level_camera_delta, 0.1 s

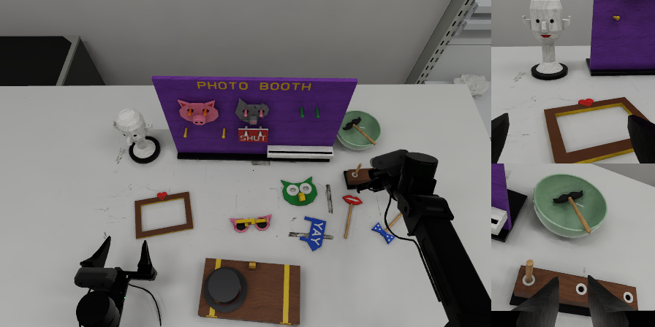R 344 780 428, 3 63 78, 95 -26 17, 23. L -298 809 237, 5 11 99, 100 -2 -5, 88. Camera 908, -1 87 49, 100 1 0

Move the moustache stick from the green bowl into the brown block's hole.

R503506562478489493499
